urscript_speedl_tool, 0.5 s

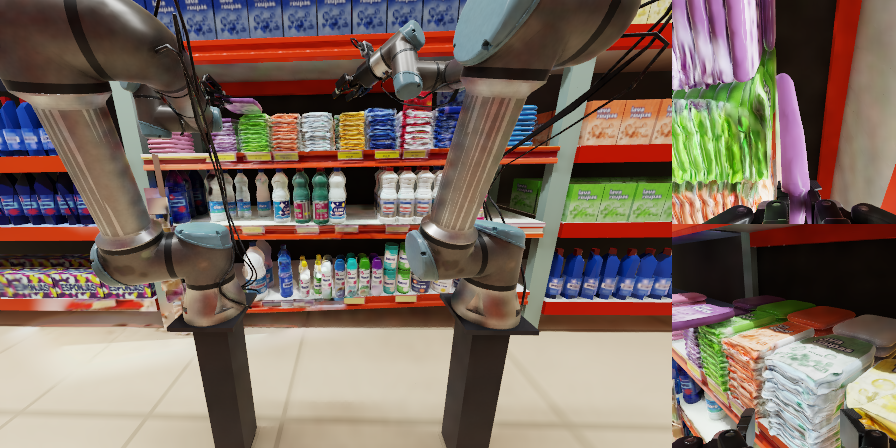R 23 -236 998, -66 34 67, 72 0 70, 65. L -401 -233 999, 49 0 87, 0 -100 0, 15. Camera -49, 0 25 97, 100 2 0

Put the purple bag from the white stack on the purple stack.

speedl(in_tool([0.000, -0.001, 0.000, 0.02, 0.00, -0.01]), a=5) # right
rq_move(42) # right
speedl(in_tool([0.047, -0.002, -0.022, 0.00, 0.00, 0.00]), a=5) # left
rq_move(255) # left
